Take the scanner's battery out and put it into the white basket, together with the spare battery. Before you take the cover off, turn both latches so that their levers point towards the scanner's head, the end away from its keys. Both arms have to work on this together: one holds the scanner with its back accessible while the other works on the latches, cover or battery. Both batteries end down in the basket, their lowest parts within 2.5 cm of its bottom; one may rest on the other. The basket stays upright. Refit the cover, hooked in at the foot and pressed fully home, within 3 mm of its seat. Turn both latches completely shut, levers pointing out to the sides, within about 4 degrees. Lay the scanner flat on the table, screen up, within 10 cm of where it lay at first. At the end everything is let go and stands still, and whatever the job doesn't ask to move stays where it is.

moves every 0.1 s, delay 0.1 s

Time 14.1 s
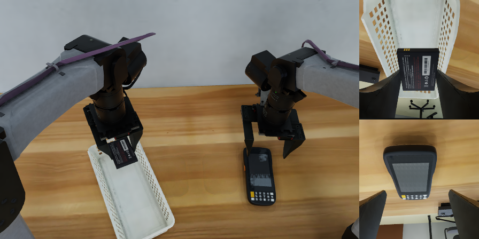C557 R558664330503599490600497496087 L471649326494600499590505542049

R498502498 L500496494500500497490
L501498496
hold
hold
hold
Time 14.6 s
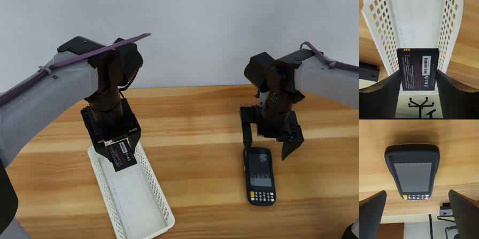C557 R557665329502599489600498495087 L471648324497600499591503542049

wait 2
R499501499498500500500 L499515498
R498502498496500500500 L499529494
R497503498495500500500 L497539490
R495501499496500501500 L498541491
R494499500496500501500 L500540495
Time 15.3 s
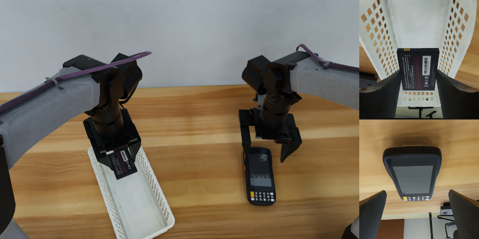C557 R557667328503599484600497495087 L470659322498600499591502542049

R494497501497500502500 L501535497
R494501503497500502500 L500534497
R495504505497500502500 L500534496497500502490
R496503506 L500528495496500502490
R496505507498499502500 L499517495496500502490
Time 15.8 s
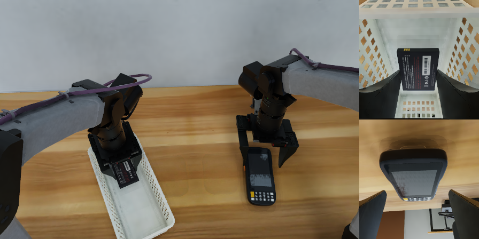C557 R556670326503597477600496495087 L470671322499600502591500542049

R497507508498499503500 L500510497497500502490
R497510509498499503500 L501507498
R497509509499499503500 L501507498
R497506509499499503500 L501507498
R498502509 L501507498
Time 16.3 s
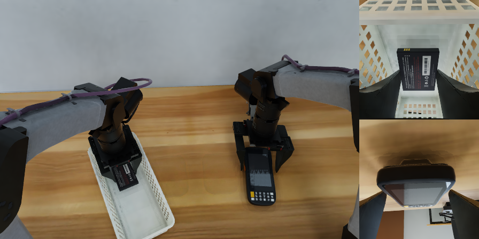C557 R555676325503596471600495496087 L470673322499600501591501542049

R499502509 L501506499
R499502511501500503500 L501504500
R499503510500500502500
R500505509499500502500
R499502510
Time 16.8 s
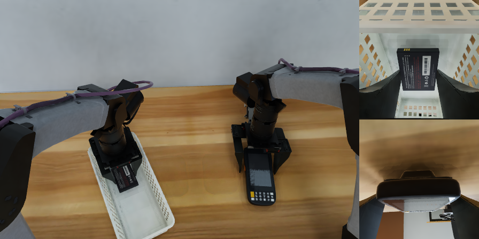C557 R555679325503595468600495496087 L470675321497600498590503543049

R499498512502500503500
R499497512502499503500
R499497512502500503500
R499497512502500502500
R499497511503500502500
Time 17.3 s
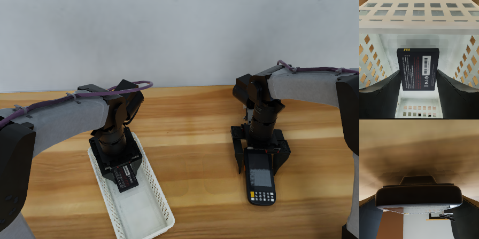C557 R555679325502594466600496496087 L470675321497600498590503543049

R500497509
R500497505
R500498504
R500498502
hold
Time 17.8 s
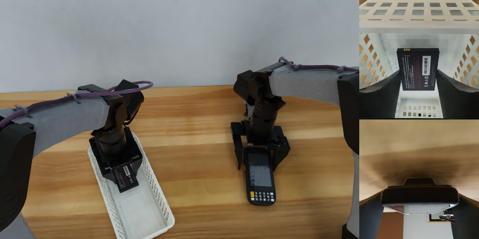C557 R555679327501595468600498496087 L470675321497600498590503543049

hold
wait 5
R500499501500500500460 L500499501500500499514
R500499501500500500460 L500499501500500500511
R499499500500500500460 L500499501500500500509
R499499500500500500460
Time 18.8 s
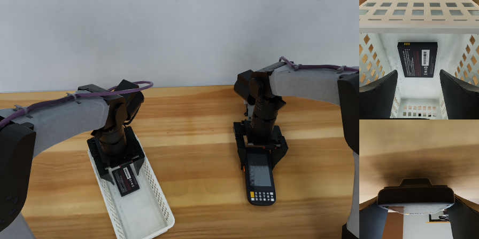C557 R555679328501595468600498496075 L470675321497600498590503543059

R499499500500500500460
hold
L500489500
L500478500
L500466501
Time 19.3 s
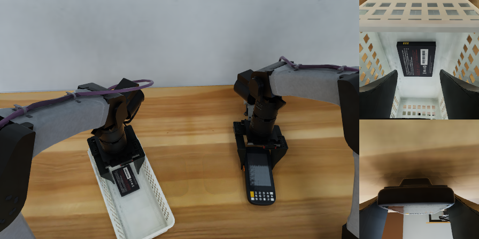C557 R555679328501595469600498496075 L470673321497600498590503543059

L501460502503500499500
L502458504504500498500
L502469504505500498500
L501475503504500498500
L499477499
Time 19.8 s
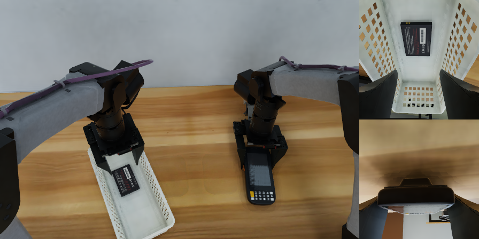C557 R555679328501595469600498496075 L470661322497600497590504543059

L500476500
L501477501504500498500
L500480501503500498500
L500482499
L500483500
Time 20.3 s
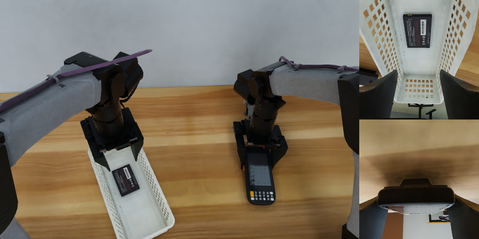C557 R555679328501595469600498496075 L470655322497600497590504543059

L499483500503500499500
L499483499503500499500
L499485499503500499500
L499488499503500499500
L499490499503500499500
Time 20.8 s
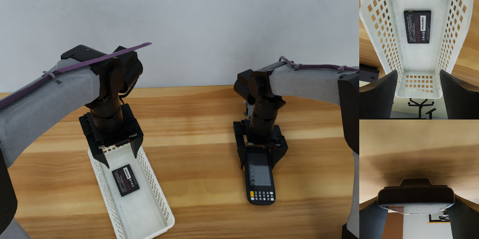C557 R555679328501595469600498496075 L470652322497600497590504543059

L499491499
L499491498
L499491498
L500493499
L500496500
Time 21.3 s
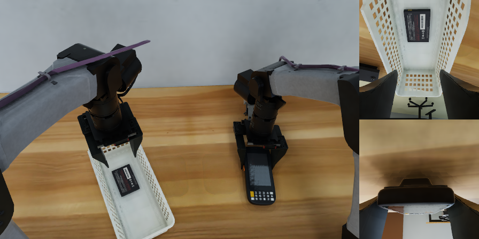C557 R555679328501595469600498496075 L470650322498600499590502543059

hold
hold
hold
R500488500 L504493499504507497500
R500476500 L507487499507513495500
R497466501504498504490 L510481498510519493492
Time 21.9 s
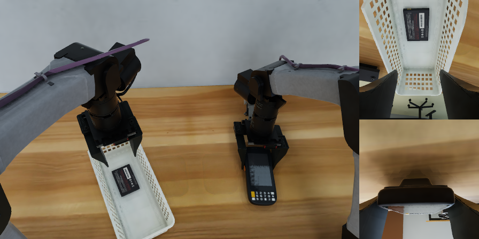C557 R556677327502594467600496496075 L471649322499600501591501541059

R493459503509497508490 L511480498511522493492
R489458502514495513490 L512480499511523492491
R486462500516492517490 L512481499511524492495
R484470496516490518490 L513480499512524492493
R486479489513489517490 L513480499512524492495
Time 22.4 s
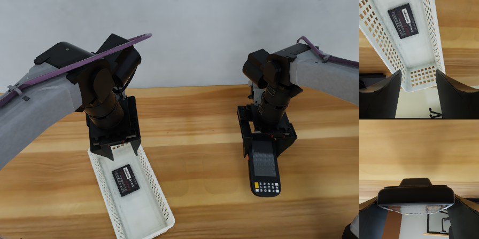C557 R553662329491598482600509501075 L475640321511598515598487516047

R487483486512488517490 L513479499512524492493
R487484487512488517490 L513480499512524492500
R486482488513488518490 L514480499512525492494
R485482488514488518490 L514479499512525492500
R485482487514488518490 L515479499512525492493
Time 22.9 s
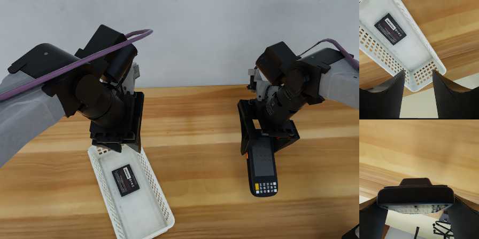C557 R548653327472596500594528517075 L479631320527593525596476485037

R484482487513488518490 L515479499512525492495
R484482488513488518490 L515478498512526492493
R484483488513488518490 L515478498513526492495
R484482487514488518490 L516478498513526491493
R484482487514488518490 L516478498513526491495
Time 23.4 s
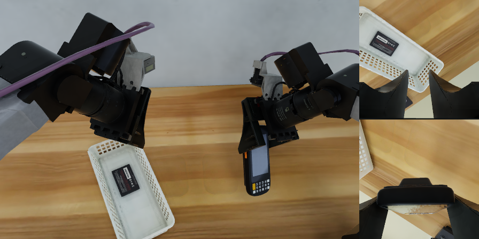C557 R544645325450585516583542537075 L484623319543586528585472455027

R484481487514488518490 L517477498513526491493
R484482487513488518490 L517477498513526491500
R483482487513487518490 L516477497514526491494
R483482487513487518490 L516477497514526491500
R483481486514487518490 L516476497514525490493
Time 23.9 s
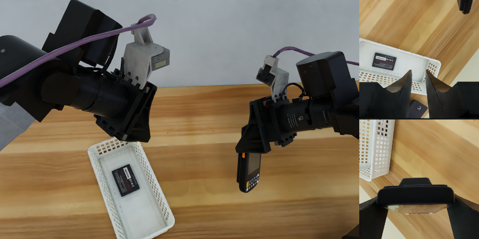C557 R538637323430567526567548557075 L489614318560576525565473429018

R484481485514487518490 L516476497514525490495
R484481485514487517490 L516476497514526490494
R485481486513487517490 L516475497514526490500
R485482486513487517490 L516477497513526490500
R486482485513487517490 L516481498512525491500
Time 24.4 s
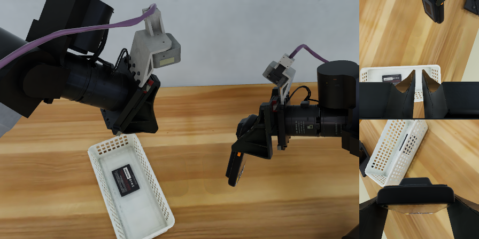C557 R533629322414542529547546575075 L494603316575564518537481409008

R486482485514487517490 L515483500511525492492
R486482484514487517490 L515483500511525492492
R487482484513487516490 L512489502508519493500
R488484484511487515490 L509496503505512495500
R488484484511488515490 L505502504502506497500
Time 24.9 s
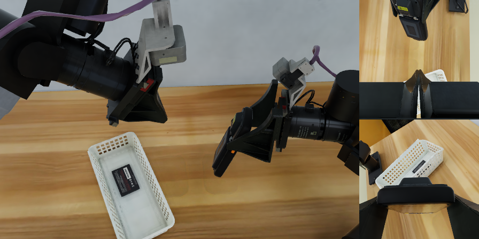C557 R527620320404514523526533591075 L498595314583555505511492401000

R488485485511488515490 L503503504500504498500
R492496488504491509490 L503504504499503499500
R493501490502493507490 L503504505
R493499492504494508490 L503504504
R492495493505494509490 L501502503
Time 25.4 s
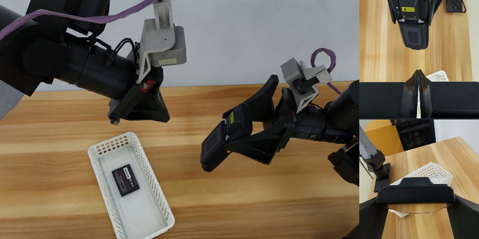C557 R523612316401493510509518598075 L499596314584554502507493400000

R495500495501496505490
R496503496499497504490
R496500496501498505490
R495498497502498506490
R495499497502498506490
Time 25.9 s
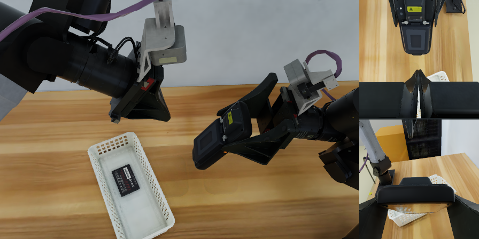C557 R521609314401483502500510600075 L500596315585553501506493400000

R495499498502498506490
R496501499500499504490
R498504500498500502490
R499503500498501502490
R499502501498502502490
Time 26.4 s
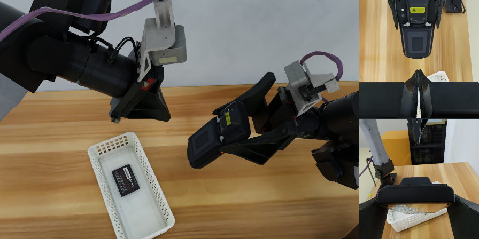C557 R520607313402479496495505600075 L500596315584554501506492400000

R499503502498502502490
R499503502498502502490
R499503503497503501490
R500501503498503501490
R500499503
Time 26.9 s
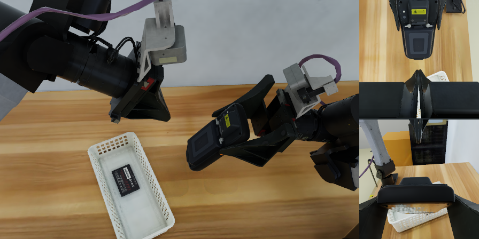C557 R519608313403478497495506600075 L500596315584554501506492400000

R500498502
R500498501
hold
hold
hold
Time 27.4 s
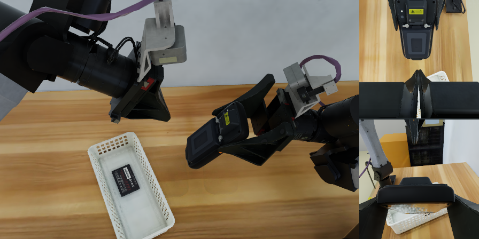C557 R519608314403477499497507600075 L500596315584554501506492400000

hold
L502501502493495500500
L505503504486491499500
L507504506480487499500
L507504506478486499500
L508503505476485498500
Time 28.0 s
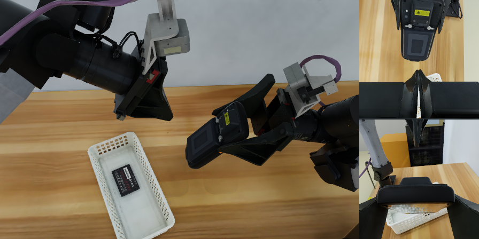C557 R519608314403477499497507600075 L501597316584554501514480403000

L508501505476485498500
L508501504476485498500
L509501505475485498500
L509501505475485497500
L509500505475485497500
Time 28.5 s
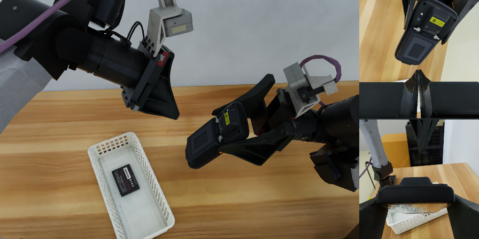C557 R519608314403477499497507600075 L503600319584555502532454417000

L509501503475486497500
L510502503475486497500
L510503504475486498500
L509505503473485498500
L510507504473485498500
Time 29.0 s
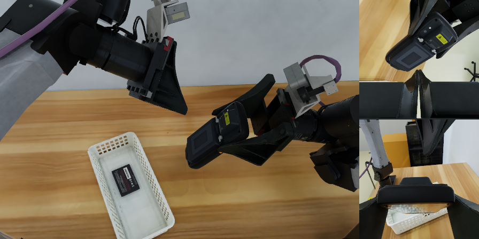C557 R519608314403477499497507600075 L506600322584553503544433440000

L510509504473485498500
L513514503471486499500
L515517503472486500500
L513515500478490500500
L512514497484494501500
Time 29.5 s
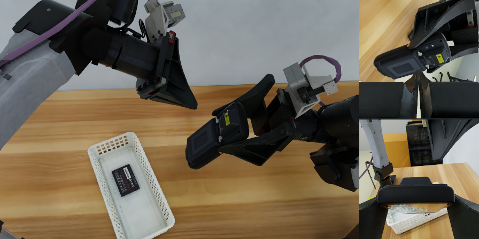C557 R519608314403477499497507600075 L510602326585552504551419470000

L512513497490497501500
L513515496493498501500
L512516496494499502500
L510516496495499502500
L510516498496499502500
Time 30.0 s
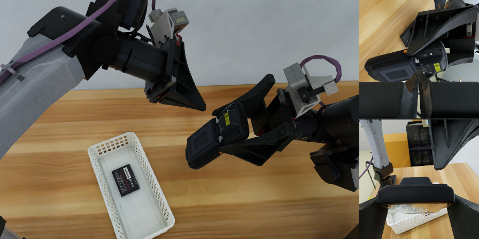C557 R519608314403477499497507600075 L514603326586551502551416480000

L510517498496499503500
L508516498497499503500
L505515498497499503500
L503514498498499503500
L503513498498499503500
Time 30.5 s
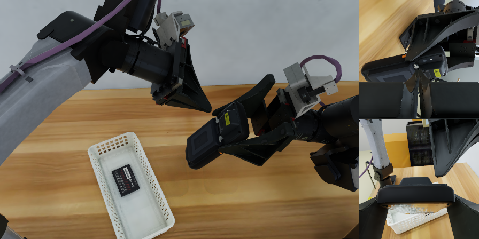C557 R519608314403477499497507600075 L516604326586551502551416481000

L503512498498500503500
L503512497498500502500
L502510498
L501507499
hold
